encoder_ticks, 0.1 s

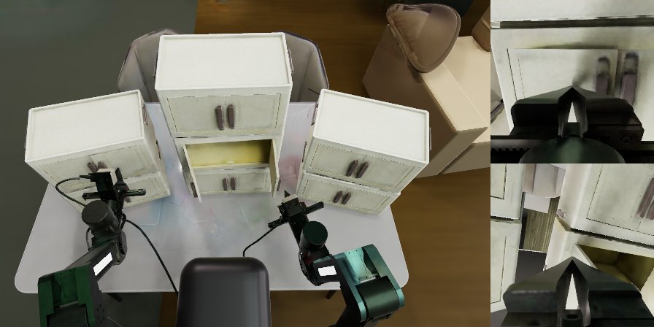R joints 14 101 23 73 0 -17, 411 -158 207, 96 24 -11, -26 93 -26, 0. L joints 15 99 41 55 11 3, 477 342 264, 100 5 -7, -5 100 1, 0. Camera 5 -5 1063, 52 -3 -85, -5 -100 1
2213,3202,2314,2881,2043,1855,0,2222,3174,2519,2669,2175,2081,0

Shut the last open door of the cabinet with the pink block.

2213,3202,2314,2881,2043,1855,0,2231,3189,2543,2666,2186,2082,0
